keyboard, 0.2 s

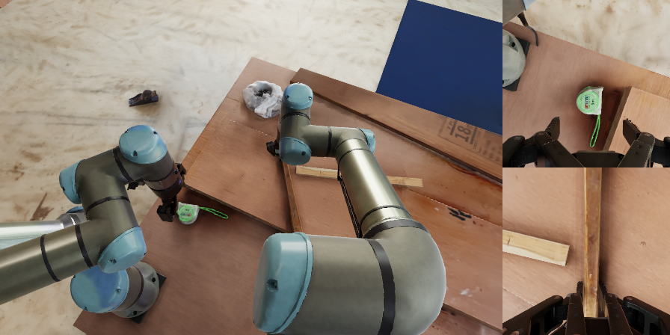R 117 842 460, -1 100 0, -99 -1 -11, 24. L -205 750 265, 0 100 -1, 13 1 99, 87. Camera 881, 0 90 44, 100 0 0

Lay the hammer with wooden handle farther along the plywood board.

R> d2 r17 s5 x24
